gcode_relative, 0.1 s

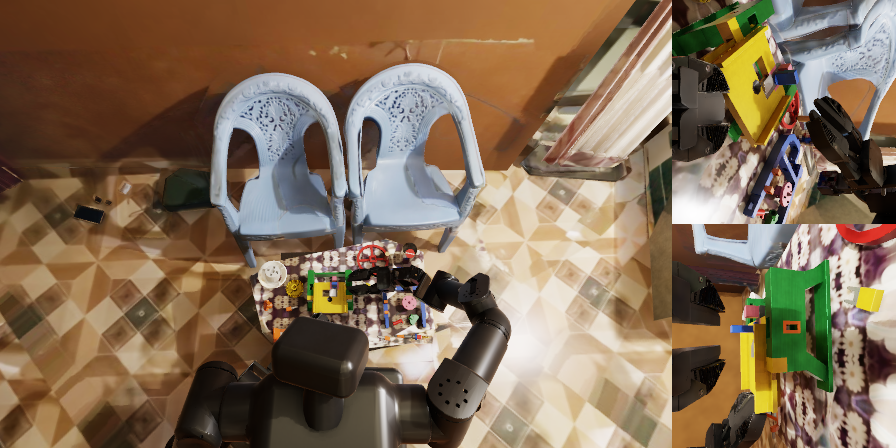R 393 -62 137, 0 89 -46, -100 1 1, 20. L 278 36 73, 73 -59 -34, -63 -78 0, 0. Camera 35 -27 1405, 43 2 -90, 2 -100 -1

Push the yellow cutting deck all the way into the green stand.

T1 G91 G1 X0.0 Y0.0 Z0.0 A0.0 B0.0 C0.0 S20.5
T2 G91 G1 X2.1 Y0.1 Z-0.1
